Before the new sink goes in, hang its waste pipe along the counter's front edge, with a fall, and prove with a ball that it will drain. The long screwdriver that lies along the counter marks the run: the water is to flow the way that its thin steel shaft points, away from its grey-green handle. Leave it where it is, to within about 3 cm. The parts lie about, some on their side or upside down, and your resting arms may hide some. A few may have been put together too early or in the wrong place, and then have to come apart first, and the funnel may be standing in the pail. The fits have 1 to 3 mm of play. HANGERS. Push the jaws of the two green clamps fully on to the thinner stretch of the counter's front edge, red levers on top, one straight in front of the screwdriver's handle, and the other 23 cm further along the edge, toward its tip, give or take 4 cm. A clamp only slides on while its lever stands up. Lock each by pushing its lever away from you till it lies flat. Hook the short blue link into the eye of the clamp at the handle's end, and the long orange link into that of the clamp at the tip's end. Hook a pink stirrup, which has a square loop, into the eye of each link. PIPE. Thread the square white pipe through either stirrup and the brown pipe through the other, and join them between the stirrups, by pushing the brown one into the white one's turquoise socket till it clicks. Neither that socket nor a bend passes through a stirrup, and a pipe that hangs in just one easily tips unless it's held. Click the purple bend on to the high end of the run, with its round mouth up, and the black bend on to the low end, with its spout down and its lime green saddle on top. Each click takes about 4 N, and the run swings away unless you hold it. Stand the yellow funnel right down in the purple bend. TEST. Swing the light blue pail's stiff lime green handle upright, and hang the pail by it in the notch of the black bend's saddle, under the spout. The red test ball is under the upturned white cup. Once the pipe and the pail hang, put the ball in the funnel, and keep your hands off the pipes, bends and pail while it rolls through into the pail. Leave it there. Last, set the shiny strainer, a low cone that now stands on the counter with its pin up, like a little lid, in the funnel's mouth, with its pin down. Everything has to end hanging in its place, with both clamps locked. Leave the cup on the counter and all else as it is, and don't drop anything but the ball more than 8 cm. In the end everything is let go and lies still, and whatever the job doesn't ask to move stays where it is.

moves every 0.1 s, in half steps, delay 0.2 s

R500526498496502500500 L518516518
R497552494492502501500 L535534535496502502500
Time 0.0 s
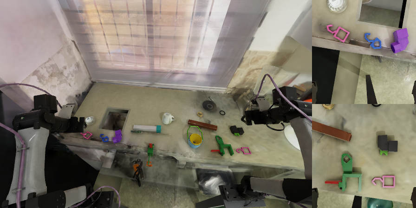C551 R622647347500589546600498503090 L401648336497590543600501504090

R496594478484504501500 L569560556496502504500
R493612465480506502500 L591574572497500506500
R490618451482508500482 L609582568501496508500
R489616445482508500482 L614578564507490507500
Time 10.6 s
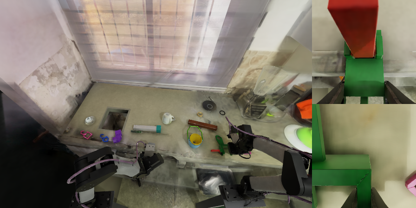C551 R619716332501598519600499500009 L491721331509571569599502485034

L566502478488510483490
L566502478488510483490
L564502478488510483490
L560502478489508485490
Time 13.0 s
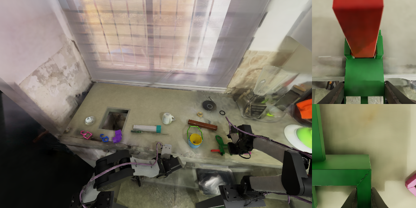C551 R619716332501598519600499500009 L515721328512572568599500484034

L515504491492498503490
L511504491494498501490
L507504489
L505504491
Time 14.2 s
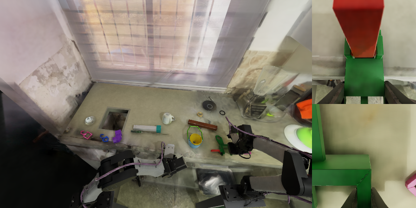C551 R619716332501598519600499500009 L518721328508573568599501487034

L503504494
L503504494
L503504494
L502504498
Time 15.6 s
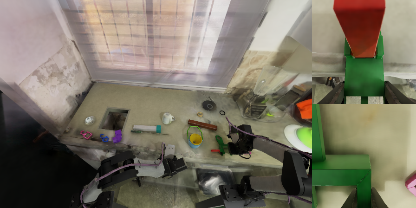C551 R619716332501598519600499500009 L518721327509574567599501486034

L494496521
L494496519
L493496515
L493496515
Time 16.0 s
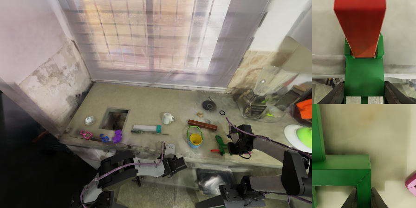C551 R619716332501598519600499500009 L519721327509574566599500486034

L493496513
L495496511
L495498511
L495498511
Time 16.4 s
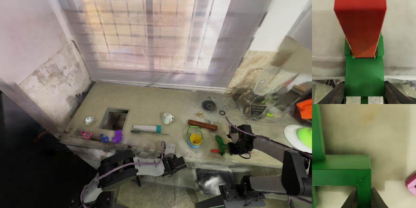C551 R619716332501598519600499500009 L519721327509574566599501485034

L495498511
L495498511
L500500500500500500490
L503502490498504498490
L503502492498502498514
L503502492498502498514
L503500492500502500510
L507500485
L509500483
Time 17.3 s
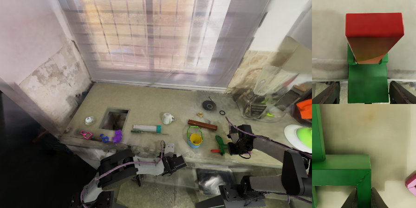C551 R619716332501598519600499500009 L518721328509575566599500486046

L509500483
L505500488
L503500490
L500484476
L495466466
L490444453
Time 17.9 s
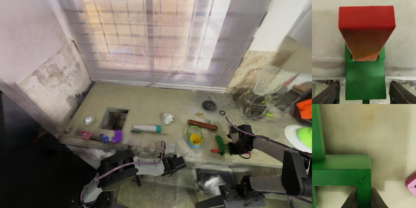C551 R619716332501598519600499500009 L519721327510575566599501485046

L485420447
L490420499508494495500
L493436551512490497500
L497456575512490499462
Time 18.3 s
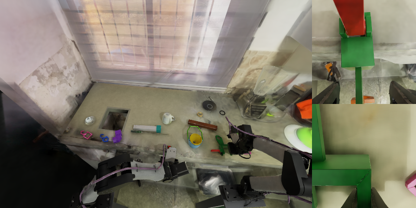C551 R619716332501598519600499500009 L519717319511576564598501482046

L499462580510492499462
L501474554508496501482
L501486528506498503500
L501492514
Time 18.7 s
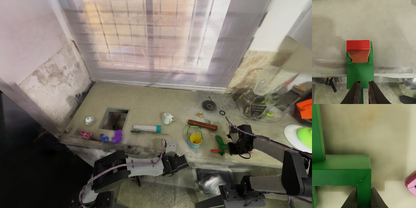C551 R619716332501598519600499500009 L520711327511574566599499485007

L501492514
L499492512
L499492512
L497494512
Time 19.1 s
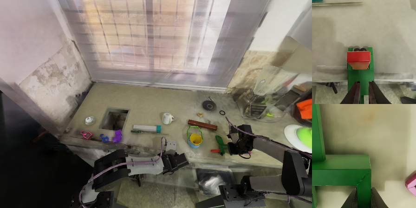C551 R619716332501598519600499500009 L520710328511574567599500485007

L497496510
L497498506
L496500504
L496500502
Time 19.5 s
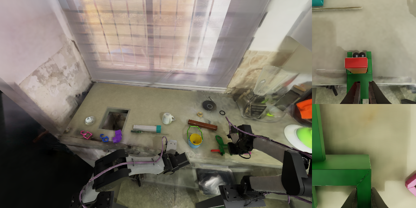C551 R619716332501598519600499500009 L520709329510572568599500485007

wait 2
L501496514
L503494530
L506494542
L508496545
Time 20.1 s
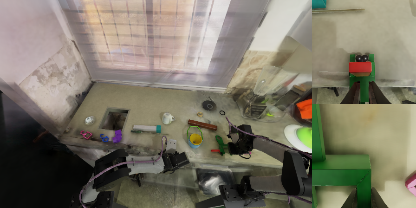C551 R619716332501598519600499500009 L520709330509572569599501486007

L512504543
L514510543
L516520541496504496500
L519526536495504494500
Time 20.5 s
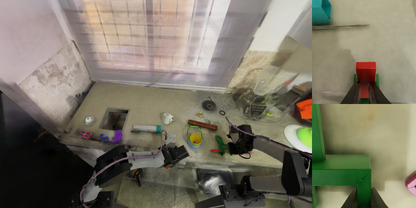C551 R619716332501598519600499500009 L519708338506572570599503488007

L521534530497504492500
L520542524497506492500
L509560515492504497500
L499576508488504501500
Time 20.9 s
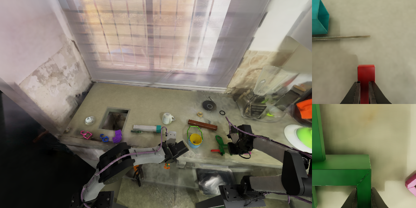C551 R619716332501598519600499500009 L521710344507571570599503487007

L487588491481506508500
L476596476475508514500
L469598465472508519500
L462610457468508523500
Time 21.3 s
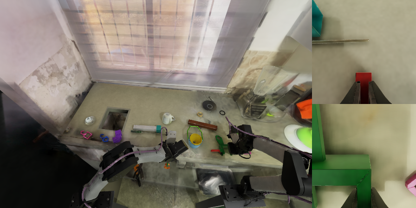C551 R619716332501598519600499500009 L521714347507570571599502488007

L462610457470508523500
L462606457470508521500
L462606457470508521500
L462604457470508521500
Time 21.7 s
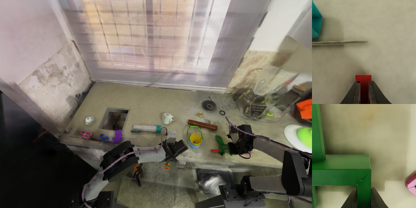C551 R619716332501598519600499500009 L521714347507570572599502488007

L462606455468508521500
L462604455468508521500
L462604455468508521500
L462604455468508521500
L468580463473508516500
L475556468477508512500
L484528475481506508500
L492502483484506503500
R500474500 L501470490488506501500
R500448500 L510438497492506497500
R479416514501490506492 L508418499493534509507
R457396530501478510492 L508398503495558516507
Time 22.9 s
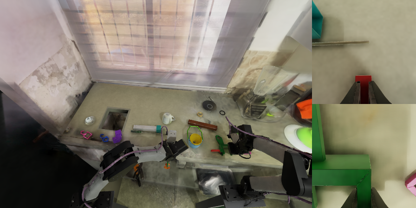C551 R619715331501598519600499500009 L521714347506571570599504488007

R414400548498460520492 L504398500502580524513
R380412553493446529492 L499418492507592530509
R358428553489438535492 L496448480513600533512
R350440552485436537492 L504464476517606533508
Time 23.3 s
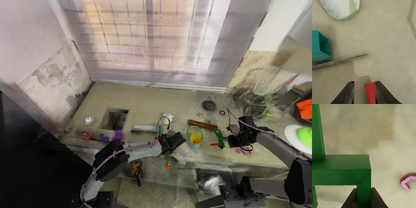C551 R610697341493597523599503516009 L519701349515573567591517461023

R346444550487436537492 L506460473525606528512
R342444551488436539492 L512446475532606521508
R336452547490436541492 L516434472540606516511
R333460543488436541492 L518430472545606512507
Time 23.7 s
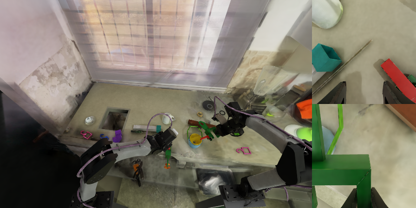C551 R589688351474595516588517544009 L513702347525576560563535430036

R328484532486434541492 L515430468553604511505
R325502524486432541492 L511432467557602511500
R333534493485432535492 L511430463563600508500
R340558468485432532492 L511424461567598506500
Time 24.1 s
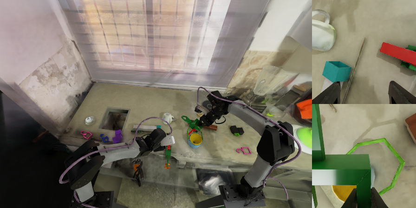C551 R560684363454589500561532572009 L508698344544570556514556419046

R364568442484438524492 L511424461567590504500
R386570434486446519492 L512424461566582500500
R418552441487460515492 L517430466556568497500
R440534455491470515492 L517438468546554494500
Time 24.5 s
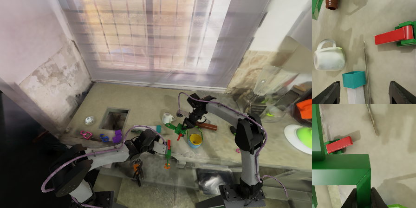C551 R538695357451584478532541585009 L505693341559562553477575438046

R462516477493482513492 L522444476531540489500
R475506490495490512492 L522452478519528486500
R484502497495496511492 L520458482511520485500
R486502497493498509492 L518462482507516483500
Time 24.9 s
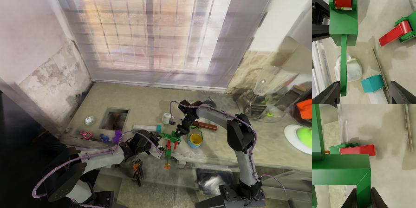C551 R531699351452583471520542588009 L505690339566556550464582455046

R488502497493500509492 L516462482505514484500
R490502497491500509492 L516462482505512484500
R490502497493500507492 L513466485505510486500
R492504497494500505492 L511478489503508490500
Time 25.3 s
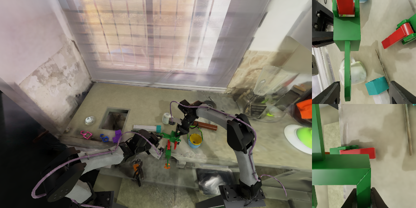C551 R530699351450582471519543588009 L506688338569554549464584458046

R496502498 L507492493499504494500
L504500496
L500504498
L500506498
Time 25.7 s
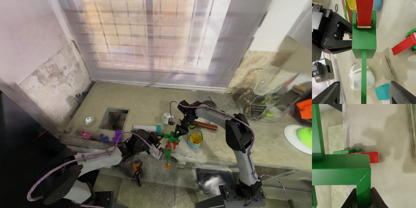C551 R529700350449580468518546587009 L508684337573549548467586461046

L498506498
L500504500
L500504500
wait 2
L511512513
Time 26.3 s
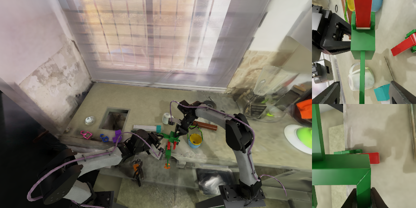C551 R529700350448580468517546587009 L508685337573549547468586460046

L524518524500500504500
L537524533
L546520538
L543510534
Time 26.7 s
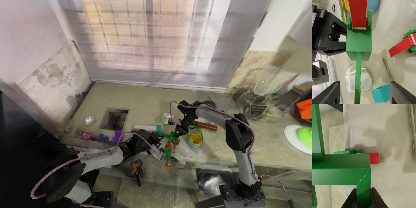C551 R529700350448580468517546587009 L509689339572552546466584459046

L539506531
L535504527
L533504527
L524500522
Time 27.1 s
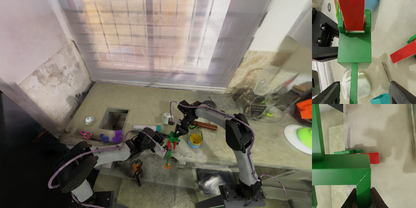C551 R529700350448580468517546587009 L514692342572552546465584458046

L518496516
L513492513
L511492513
L509494509
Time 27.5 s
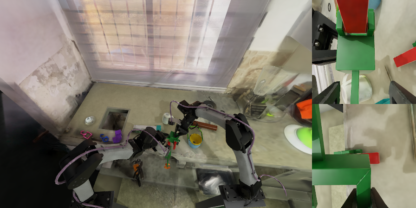C551 R529700350448580468517546587009 L516693344572552546466584459046

L505500506
hold
hold
hold
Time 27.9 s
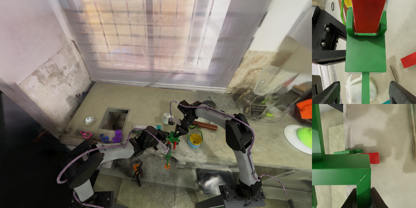C551 R529700350448580468517546587009 L517692345572550548467585460046

hold
L500498498500500502460
L500500498500500502460
L500500498498500502475
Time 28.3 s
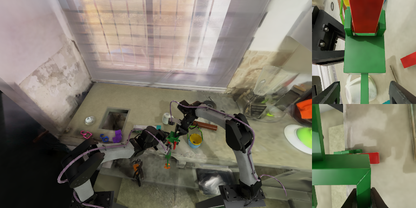C551 R529700350448580468517546587009 L517692346572551548466585460035

L500500500498500500495
L500500500498500500495
L500500500498500500495
hold
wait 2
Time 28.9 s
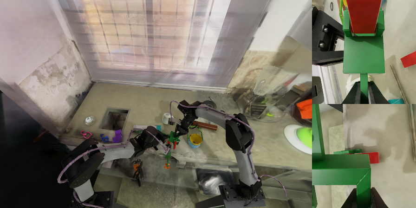C551 R529700351448580468517546587009 L517692346571551548465585461006

hold
R500500500500500498516
R500500500500500498516
R502500500500500500513
